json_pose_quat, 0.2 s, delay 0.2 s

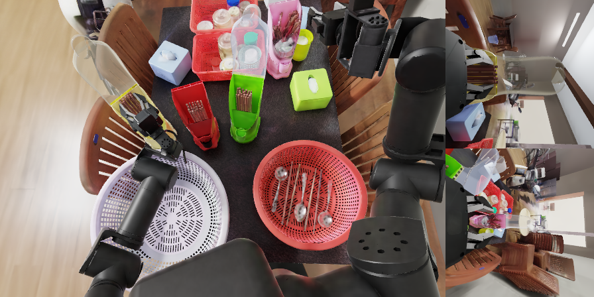R 543 -419 468, 89 -16 -42, -18 -98 0, 53. L 633 148 266, 92 39 6, 39 -92 1, 48. Camera 131 -68 937, 34 -2 -94, -32 -94 -10
{"right": {"position": [0.543, -0.419, 0.468], "rotation": [0.049, 0.839, -0.075, 0.537], "gripper": 0.053}, "left": {"position": [0.633, 0.148, 0.266], "rotation": [0.143, -0.669, -0.142, -0.715], "gripper": 0.048}}

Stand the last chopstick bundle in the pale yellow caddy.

{"right": {"gripper": 0.052}, "left": {"position": [0.633, 0.146, 0.226], "rotation": [0.144, -0.674, -0.139, -0.711], "gripper": 0.004}}
